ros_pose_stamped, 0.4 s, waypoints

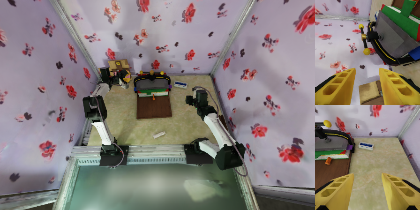R 330 -267 217, 81 2 -58, 2 -100 0, 57. L 524 211 234, 53 -81 -26, -16 21 -96, 47. Camera -167 -2 963, 50 -1 -86, -2 -100 0
right_pose: {position: {x: 0.3300, y: -0.2667, z: 0.2167}, orientation: {x: -0.890, y: -0.010, z: -0.456, w: 0.007}}
right_gripper: {position: 0.0572}
left_pose: {position: {x: 0.5236, y: 0.2111, z: 0.2337}, orientation: {x: -0.234, y: 0.760, z: -0.583, w: 0.168}}
left_gripper: {position: 0.0468}

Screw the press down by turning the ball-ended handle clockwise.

finished: true
